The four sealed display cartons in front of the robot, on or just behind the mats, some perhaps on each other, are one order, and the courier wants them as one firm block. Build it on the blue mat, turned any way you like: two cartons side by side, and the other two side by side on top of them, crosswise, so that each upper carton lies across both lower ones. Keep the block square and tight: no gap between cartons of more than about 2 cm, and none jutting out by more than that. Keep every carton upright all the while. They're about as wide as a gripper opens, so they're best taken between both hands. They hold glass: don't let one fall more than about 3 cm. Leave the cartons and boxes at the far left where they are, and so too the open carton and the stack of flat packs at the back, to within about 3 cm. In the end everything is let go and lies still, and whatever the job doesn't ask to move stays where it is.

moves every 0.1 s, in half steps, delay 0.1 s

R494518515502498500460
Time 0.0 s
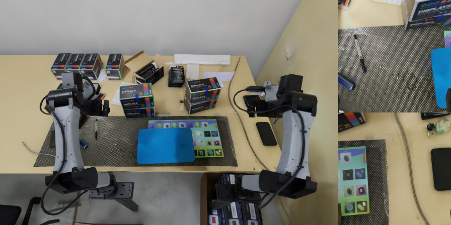C555 R601656359504587549600499494098 L424656362498588547600503498098

R485536528504498500460
R479552545512494500460
R475550556526492499460
R479534559534494498460
R478524565542492499471
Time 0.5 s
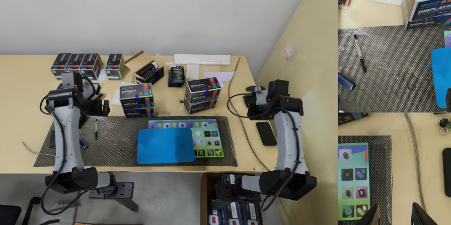C555 R597669364501588548600500499022 L424656362498588547600503498098

R477520575546490500486
R474528578547488502500
R474510568541490503500
R473504570545488504500
R469504574547486506500
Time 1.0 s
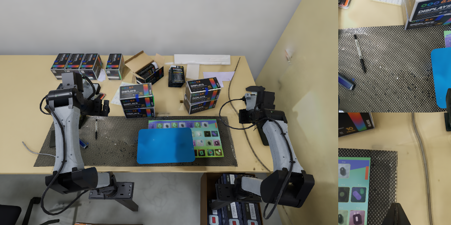C555 R594683372499580560600499504000 L424656362498588547600503498098

R465520575547484506500
R468504565541486507500
R469502570543486507500
R467508577545484508500
R461530577543482509500
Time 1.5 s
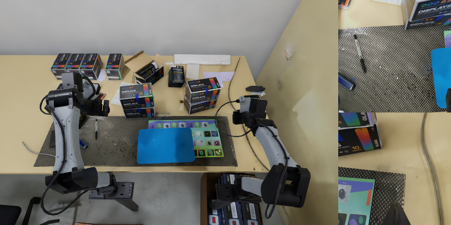C555 R590692381493568573599499510000 L424656362498588547600503498098

R466518565535484508500
R464506569541484509500
R465498575546484510500
R459518576546482510500
R465508561539484509500
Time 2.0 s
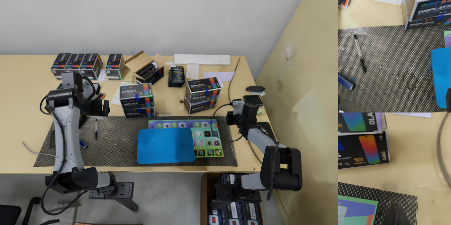C555 R586705391485557581598501518000 L424656362498588547600503498098

R465498559541484509500
R467486561544484511500
R465494559540484511500
R466498547533486510500
R471486538531488508500
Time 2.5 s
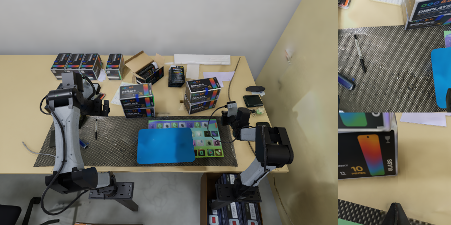C555 R582715399478546586597502524000 L424656362498588547600503498098

R474478532529490506500
R477480527523492505500
R479484523517492506500
R478488521515492504500
R481488523513494504500
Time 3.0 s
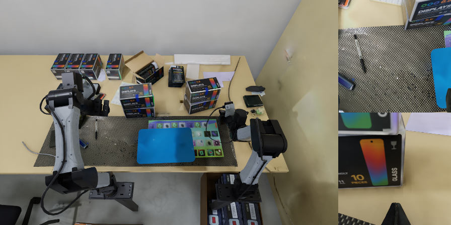C555 R580718403475538589596502527000 L424656362498588547600503498098

R481488525513494504500
R481486527515494504500
R485478526515494504500
R485472524515494504500
R487466522515496504500
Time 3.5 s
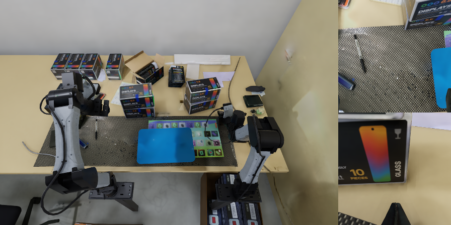C555 R579721404474538589596502528000 L424656362498588547600503498098

R487466522515496504500
R486470520513496504500
R488472520510496503500
R490476515508496503500
R493486509506496501500
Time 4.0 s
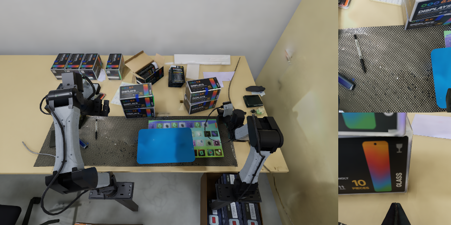C555 R578718406473534590596502528000 L424656362498588547600503498098

R494496503
R498500500
hold
hold
hold
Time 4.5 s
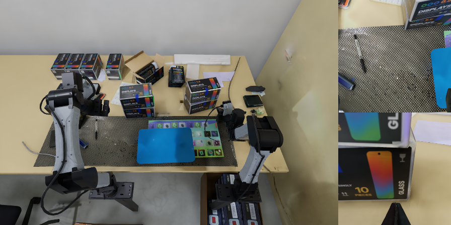C555 R577717407471531590595502530000 L424656362498588547600503498098

hold
R494504513
R487510526
R483516540
R485522544
R493518543
R497516539496506500500
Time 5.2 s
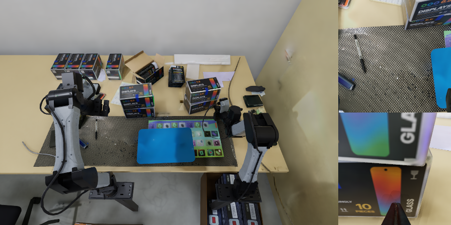C555 R573718413468530590594501533000 L424656362498588547600503498098

R505516538494500499500
R509520537492496499500
R508520545492490499500
R504520548492482497500
R500520550492476497500
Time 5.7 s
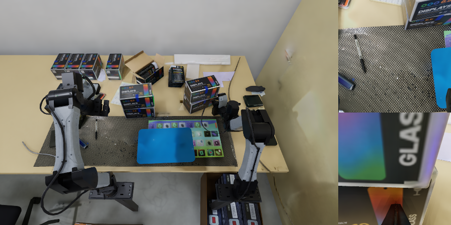C555 R572717423464528589593502537000 L424656362498588547600503498098

R495522553491472495500
R488522552493470495500
R482522551493468495500
R476524547491468495500
R473526546491466495500
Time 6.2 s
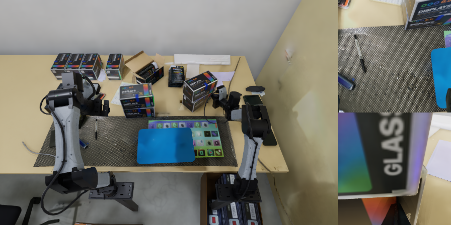C555 R571717436451528583586502551000 L424656362498588547600503498098

R465526543491466495500
R462528535492466497500
R468530516490474497500
R467530508490476497500
R466530504490478497500
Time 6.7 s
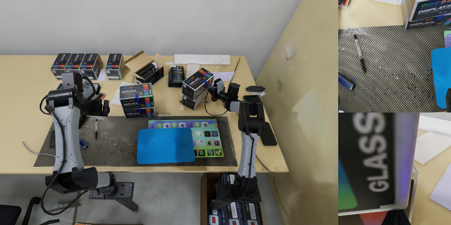C555 R568717447439528574577501563000 L424656362498588547600503498098

R465532506492478497500
R466534500490480497500
R465534496490482497500
R465534496490484497500
R463534497490484497500
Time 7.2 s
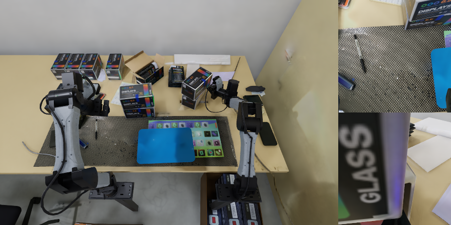C555 R566716451433528569572501569000 L424656362498588547600503498098

R461536497490484497500
R465536492490486497500
R464536488490486497500
R462536489490486497500
R464536488490488499500
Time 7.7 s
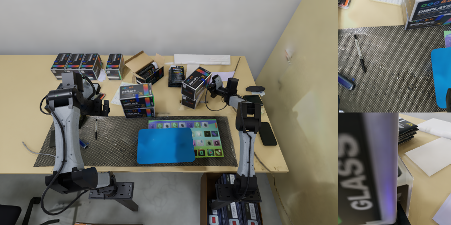C555 R565716453431528567569501572000 L424656362498588547600503498098

R466536486490488499500
R466538484490490499500
R468536484490490499500
R467536482490490499500
R467538482490490499500
R470536484490492499500
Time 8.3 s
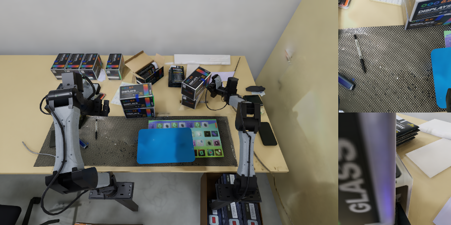C555 R565716454430528566569500573000 L424656362498588547600503498098

R470536484490492499500
R472534483490492499500
R476526485490494501500
R487510490496496500500
R498496496
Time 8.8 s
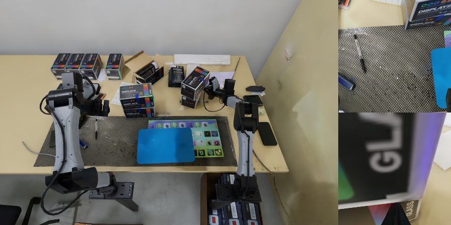C555 R561721452428532562566503575000 L424656362498588547600503498098

R502492498
R502492498
R502492498
R504492498
R504492498
R502492498
R504492500
R504492500
R504490500
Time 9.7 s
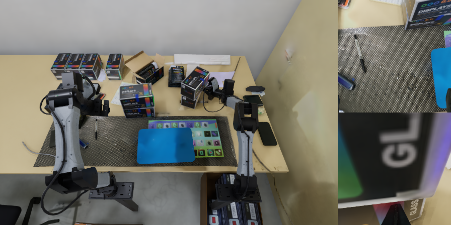C555 R560722451428532562566504575000 L424656362498588547600503498098

R502490502
R502488502
R502488504
R504488503
R518486496
R531484488
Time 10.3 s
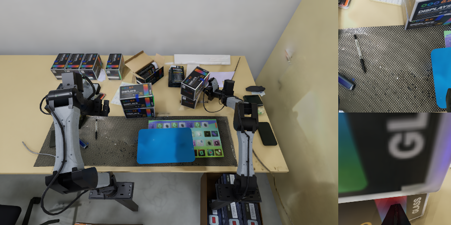C555 R560722451427532561565504576000 L424656362498588547600503498098

R553474475
R577456474506504499500
R592420480510508497540
R603394487511514495540
R601384485507528495540
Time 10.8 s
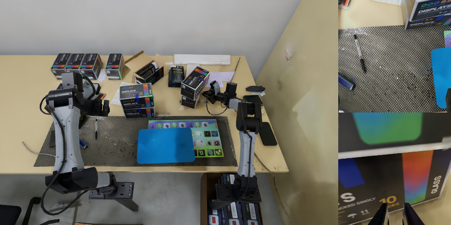C555 R563721443423532556561508579027 L424656362498588547600503498098

R590390477504540498540
R578406476498552498540
R577416488496564500532
R575416501498572500516
R575412505500576500506
